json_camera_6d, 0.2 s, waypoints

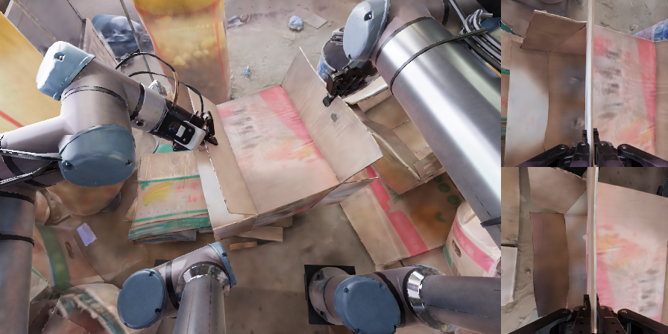R 215 -183 564, -38 46 80, -87 14 -48, 4. L -99 -65 531, 50 21 84, 79 -51 -34, 5. Camera 945, -1 -42 -91
{"right": {"position": [0.215, -0.183, 0.564], "rotation": [0.331, 0.878, -0.347, -0.866, 0.136, -0.482], "gripper": 0.004}, "left": {"position": [-0.099, -0.065, 0.531], "rotation": [-0.359, -0.832, 0.423, 0.788, -0.513, -0.340], "gripper": 0.005}}

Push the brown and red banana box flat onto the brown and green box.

{"right": {"position": [0.204, -0.199, 0.569], "rotation": [0.389, 0.858, -0.336, -0.850, 0.194, -0.490], "gripper": 0.000}, "left": {"position": [-0.099, -0.064, 0.528], "rotation": [-0.416, -0.812, 0.408, 0.783, -0.549, -0.293], "gripper": 0.000}}
